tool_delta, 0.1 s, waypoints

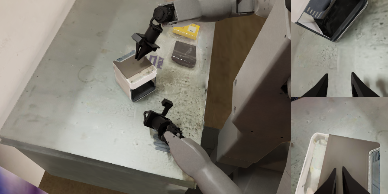R -36 834 719, -52 73 -45, -70 -6 71, 9. L 11 978 508, -41 56 72, 79 62 -3, 33. Camera 1058, 0 85 52, 100 0 0

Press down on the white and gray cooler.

R526546514517486485501 L514499514500500507499
